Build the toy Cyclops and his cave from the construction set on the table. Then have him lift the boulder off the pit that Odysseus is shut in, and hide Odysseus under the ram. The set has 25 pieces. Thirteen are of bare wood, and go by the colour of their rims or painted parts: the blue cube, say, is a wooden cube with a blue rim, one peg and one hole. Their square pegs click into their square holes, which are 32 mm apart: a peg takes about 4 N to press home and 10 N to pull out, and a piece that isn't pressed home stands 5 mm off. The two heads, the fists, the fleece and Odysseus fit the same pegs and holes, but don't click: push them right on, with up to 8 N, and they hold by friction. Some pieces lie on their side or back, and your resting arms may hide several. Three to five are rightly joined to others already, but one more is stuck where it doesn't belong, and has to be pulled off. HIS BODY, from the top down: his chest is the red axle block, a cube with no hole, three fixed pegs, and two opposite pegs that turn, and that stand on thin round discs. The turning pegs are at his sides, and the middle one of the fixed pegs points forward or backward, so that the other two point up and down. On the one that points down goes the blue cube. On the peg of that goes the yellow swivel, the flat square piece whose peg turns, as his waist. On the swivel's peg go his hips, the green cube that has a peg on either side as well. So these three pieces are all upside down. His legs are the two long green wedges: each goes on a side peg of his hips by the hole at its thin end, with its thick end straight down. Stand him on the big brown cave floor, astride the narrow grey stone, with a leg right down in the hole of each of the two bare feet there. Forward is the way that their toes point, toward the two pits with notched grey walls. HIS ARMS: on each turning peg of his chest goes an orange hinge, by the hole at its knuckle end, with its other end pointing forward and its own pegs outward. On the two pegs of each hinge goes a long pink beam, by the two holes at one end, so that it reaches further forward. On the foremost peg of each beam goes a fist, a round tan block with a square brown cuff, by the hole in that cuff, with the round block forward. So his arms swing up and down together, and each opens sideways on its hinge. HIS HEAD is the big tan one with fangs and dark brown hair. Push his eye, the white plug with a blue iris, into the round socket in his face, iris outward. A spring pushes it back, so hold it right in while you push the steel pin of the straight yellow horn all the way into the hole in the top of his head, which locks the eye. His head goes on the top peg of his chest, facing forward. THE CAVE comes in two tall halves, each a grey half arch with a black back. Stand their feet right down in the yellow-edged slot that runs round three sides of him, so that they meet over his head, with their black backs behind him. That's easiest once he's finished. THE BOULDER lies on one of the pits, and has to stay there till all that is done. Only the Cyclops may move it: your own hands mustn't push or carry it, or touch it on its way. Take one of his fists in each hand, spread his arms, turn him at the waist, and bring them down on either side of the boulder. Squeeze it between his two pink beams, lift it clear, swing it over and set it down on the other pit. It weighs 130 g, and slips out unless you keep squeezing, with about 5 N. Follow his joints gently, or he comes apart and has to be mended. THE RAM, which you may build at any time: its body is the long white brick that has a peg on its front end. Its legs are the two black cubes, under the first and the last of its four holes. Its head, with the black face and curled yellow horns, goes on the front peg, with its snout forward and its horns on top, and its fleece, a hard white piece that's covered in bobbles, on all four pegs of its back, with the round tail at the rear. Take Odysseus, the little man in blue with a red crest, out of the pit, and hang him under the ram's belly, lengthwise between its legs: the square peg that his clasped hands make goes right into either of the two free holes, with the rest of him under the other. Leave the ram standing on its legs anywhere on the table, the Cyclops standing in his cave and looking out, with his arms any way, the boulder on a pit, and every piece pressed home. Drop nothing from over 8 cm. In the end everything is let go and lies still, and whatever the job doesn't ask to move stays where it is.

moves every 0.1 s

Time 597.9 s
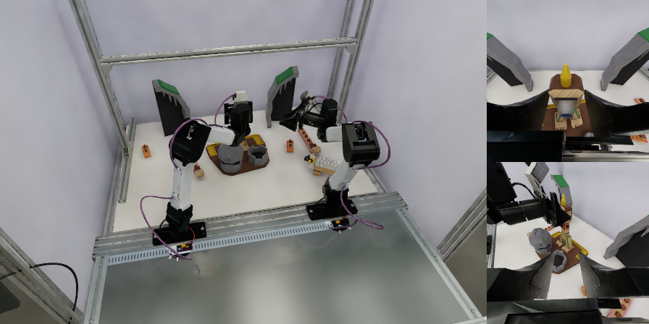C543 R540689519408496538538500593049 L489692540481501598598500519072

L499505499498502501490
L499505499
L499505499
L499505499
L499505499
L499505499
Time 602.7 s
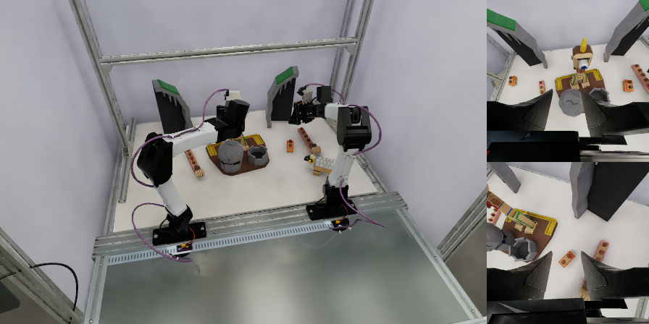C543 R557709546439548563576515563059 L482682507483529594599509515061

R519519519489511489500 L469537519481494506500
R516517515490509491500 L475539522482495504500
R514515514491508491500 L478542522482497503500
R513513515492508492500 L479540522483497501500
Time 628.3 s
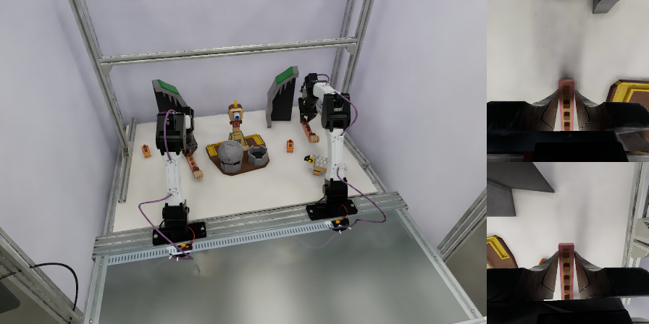C543 R575727568491589545600506507031 L430746527480589541592502540031

R515462479493519503490 L492468501504500500490
R516457477495521503490 L490466503506499499490
R517452474495522503490 L488463504507499499490
R516454475496521502490 L489462507509499499490
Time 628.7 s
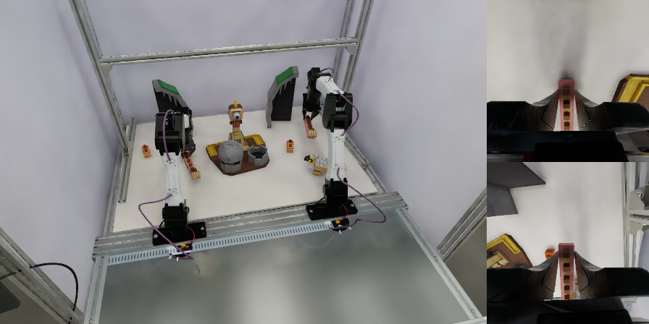C543 R577717562496592539599509489031 L427746523479591535591505540031

R515453474496521502490 L488460507510500499490
R514455470496521502490 L488458508511500499490
R512462471495519502490 L489461508511500499490
R503463470496515503490 L487462505511500498490
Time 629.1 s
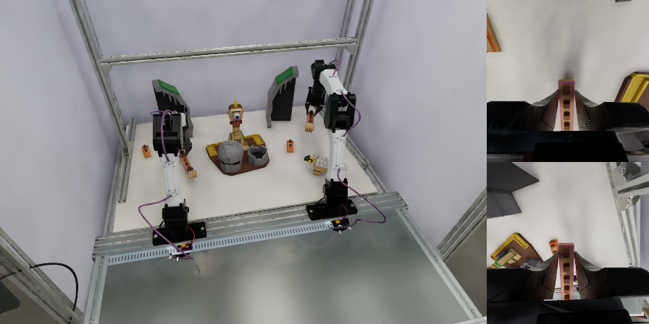C543 R579706556500593536596510473031 L424742521478591535591506541031

R495463470497511504490 L486463503510500498490
R481469473499503505490 L485463502510501498490
R469474477501496506490 L484461503511501498490
R469480485502493505490 L489464506511501498490
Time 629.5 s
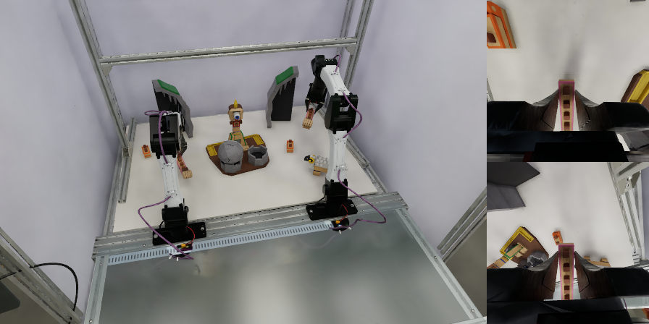C543 R575698549499594535595513470031 L418739517477591535591507542031

R463488486502489506490 L490466508511501498490
R461495486502486507490 L490467509511502498490
R465499488501486507490 L491468510510502497490
R460495489504483508490 L488467510511501498490
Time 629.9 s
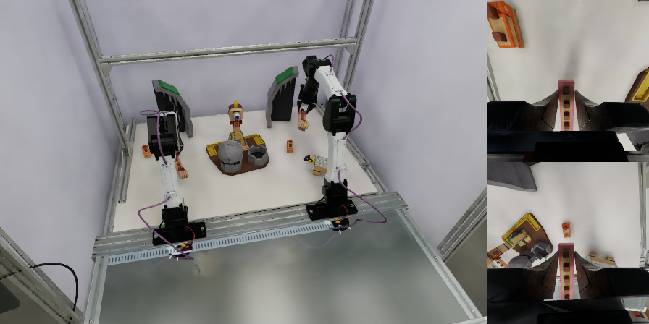C543 R565697544491594534596516479031 L416738516478591534591507541031

R457492491506481508490 L487466512511501498490
R462493491506482507490 L489465515512501498490
R459492489506481508490 L488464518512501498490
R458492488507480508490 L486463522513501499490
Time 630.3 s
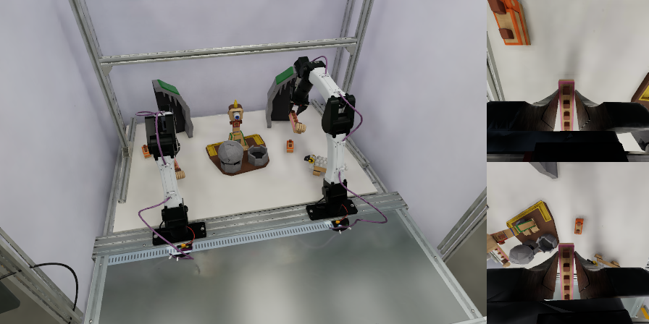C543 R552696539479591534597523497031 L412738513478592532591507542031

R464493489506482508490 L487462524514502499490
R461493486506481508490 L484464526514502499490
R460493484507480509490 L482467527513502499490
R467495487506483507490 L484469526512501499490
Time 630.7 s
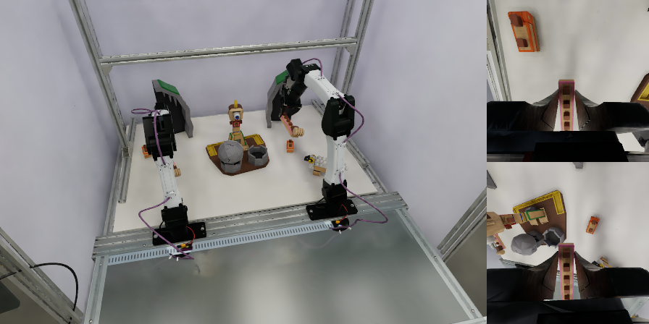C543 R541696533468589533595529514031 L407734515478591534591506542031

R471499489506484506490 L482472528512501499490
R477503493507487505490 L481477528510501499490
R493516501507494501490 L479479528510502499490
R506525508507500497490 L476478529510501499490
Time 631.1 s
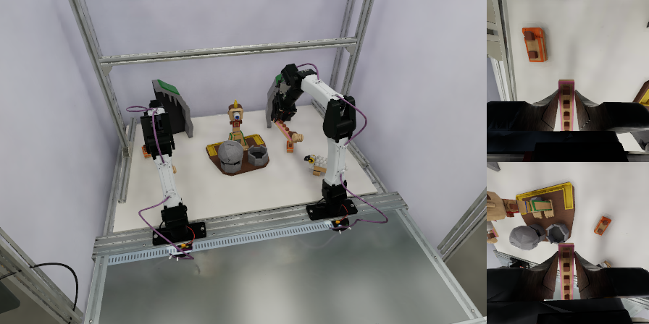C543 R537700528464588531592530524031 L402734518478591535591506542031

R509517513508502498490 L482477525510502499490
R517519519509506495490 L484477524511502499490
R522519521509509494490 L486478524511502499490
R529523522509512492490 L485478524511502499490
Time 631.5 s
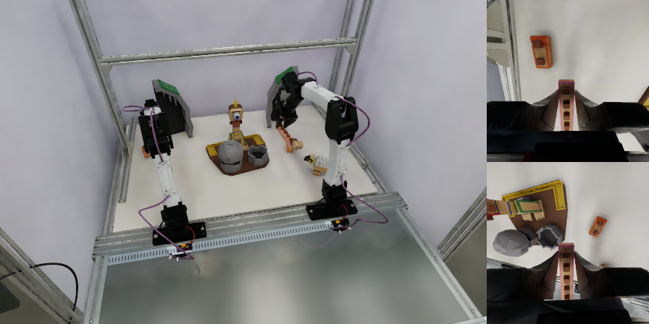C543 R539707529468588534594525522031 L398734520479591535591505542031

R536525521508514491490 L482478525511501500490
R538526521508515490490 L482478524511501500490
R538526519509516491490 L482478523511501500490
R535523517509516491490 L483478522511501500490
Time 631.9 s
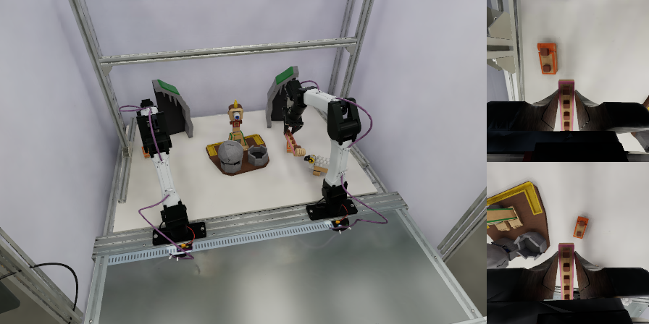C543 R551719531484590540599513510031 L394735521479591535591505542031

R531519515509515492490 L484479521511501500490
R526514515508513494490 L486478521511501500490
R522510514508511495490 L488478521511502500490
R519507513507510496490 L490477522511502500490
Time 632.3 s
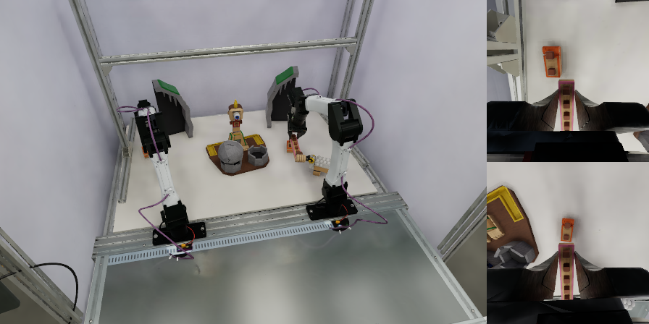C543 R557725532494589544600506502031 L391736522479591534591505542031

R514506511506508497490 L490477521511501500490
R511505510506507497490 L489477520511501500490
R509506509505507498490 L489477520511501500490
R508506508504506498490 L488477519511501500490
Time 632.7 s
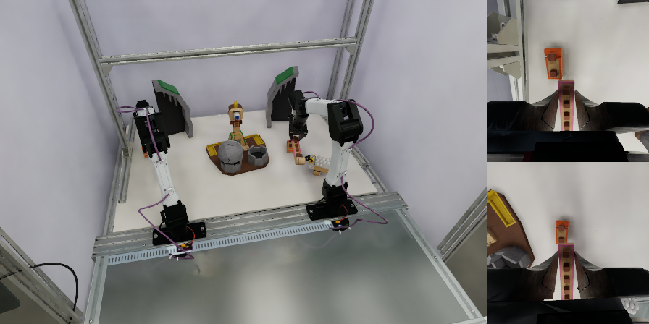C543 R559728533499588547600503497031 L390736522479592534591505542031

R507506508504506498490 L489477520511501500490
R506506507504506498490 L489477520512501500490
R506507506504505498490 L490477520512501500490
R505504506503504498490 L491477520512501500490
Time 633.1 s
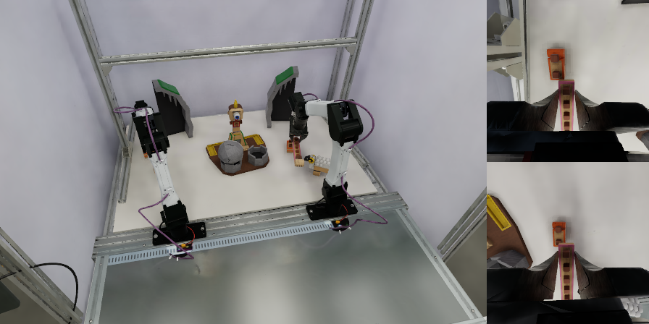C543 R561730533502588548600501494031 L388737521480592534591505542031

R505502507503504499490 L492477521511501501490
R503499508503503499490 L493477521511501501490
R503499507502503499490 L494476521512501501490
R503500506502502499490 L494476521512501501490
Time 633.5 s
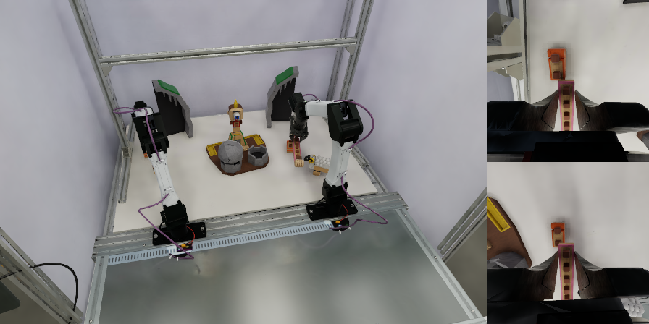C543 R561730534503587549600501493031 L388737521480592534591505542031

R503500506502502499490 L494475521512501501490
R503500506502502499490 L494475521512501501490
R503500506502502499490 L494475521512501501490
R503500506502502499490 L494475521512501501490
R503500506502502499490 L494475521512501501490
R503500505 L494476520511501501490
R502501504 L494479517510500501490
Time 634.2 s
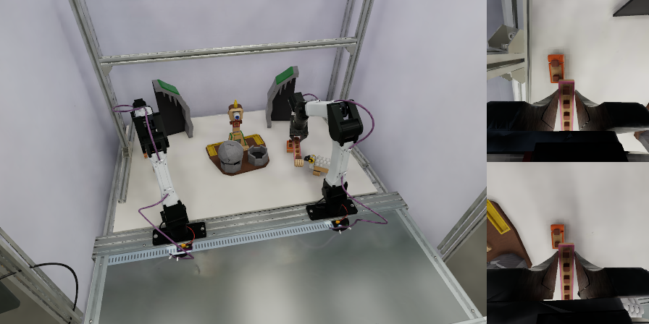C543 R561730535504586550600500492031 L387734525480590539591502541031

R501501503 L496484511507500501490
R500501502 L498490505504500501490
L499491504503500501490
L499490504503500501490
L499490504503500501490
L498490504503500501490
L498490504503500501490
L499490504503500501490
L499491503503500501490
L499491503503500501490
L499491503
L499491503
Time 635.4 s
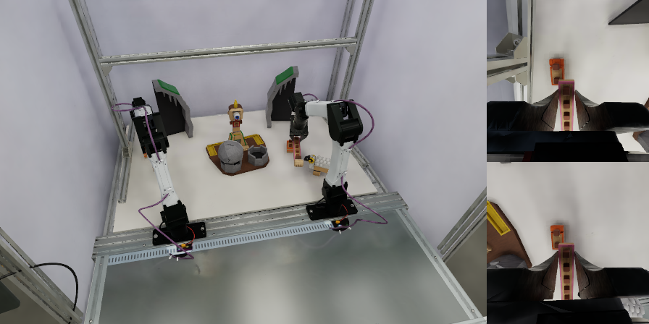C543 R561730535504586550600500491031 L387733526480589541591502541031

L499491503
L499492503
L499492502
R500498501 L499493502
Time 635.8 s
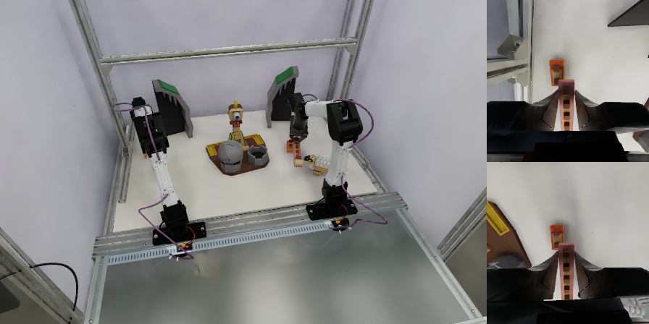C543 R561731535504586550600500491031 L387733527480589542591501541031

L500493501
L500493501
L500493500
L500493500
L499493500
L500493500
L500493500
L500493500
L500493500
R496500506 L493493503
R493501511501500501490 L487494506500499500490
R490502516 L481496509
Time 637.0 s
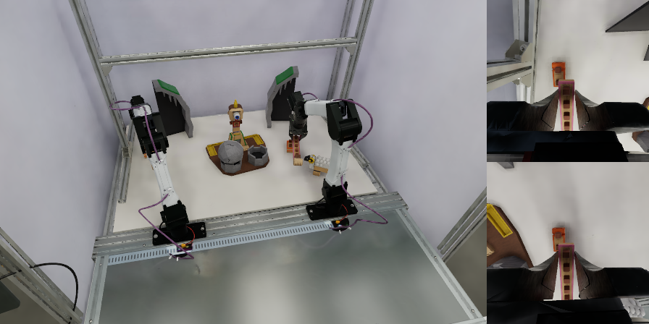C543 R561730537504586551600501491031 L384729529478587545591501541031

R491505516 L480502508497499499490
R492505511 L488518501494500497490
R492503509500500501490 L493529496490501495490
R493502508 L497529494490501495490
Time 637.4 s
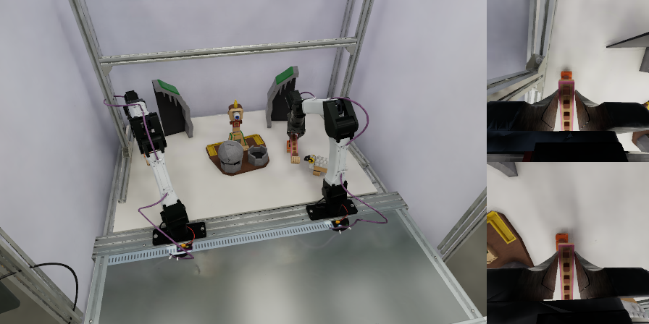C543 R559731541504586551600501490031 L379726532477585547591501542031

R492502509 L495523497492501496490
R492503508500500501490 L494519498493500496490
R494506504 L497520496494500496490
R495507501 L499524496494500496490
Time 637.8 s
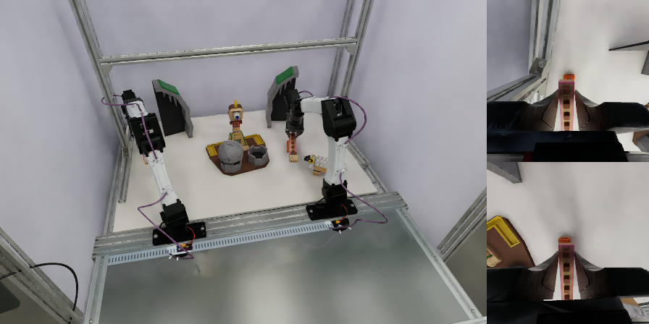C543 R558731543504586551599502490031 L376726533477586546591501542031

R496508500 L503528493493500496490
R496509500 L504530493493501497490
R497509499 L504530493493501497490
R497509497 L504529493493500497490
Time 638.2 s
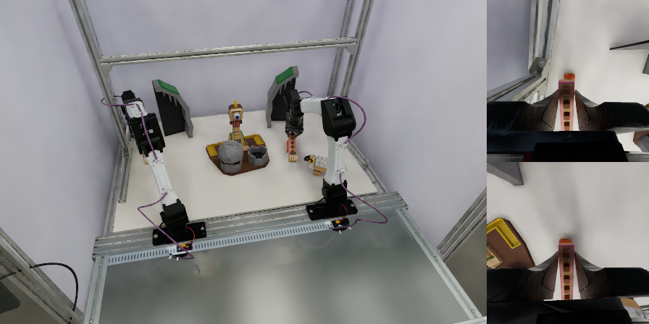C543 R557731544503585553599502490031 L376727533478586545591501542031

R498509496 L504528494494500497490
R498509496 L503527495494500497490
R498509495 L503527495494500497490
R498509495 L503525495494500497490
